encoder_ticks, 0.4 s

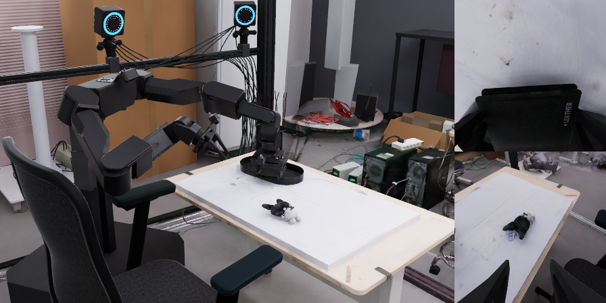R joints -63 34 68 -115 -39 -65 66, 527 -153 218, 86 6 -51, 7 -100 0, 45. L joints 86 0 -120 11 50 -80 -24, 616 144 47, 1 6 -100, -99 11 0, 89. Camera 1049 -1623 797, -31 89 -34, 95 33 0
1329,2437,2822,738,1608,1309,2804,45,3024,2042,680,2172,2613,1143,1778,89

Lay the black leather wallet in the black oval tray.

1329,2437,2822,738,1608,1309,2804,46,3070,2037,547,2255,2139,1208,2324,47
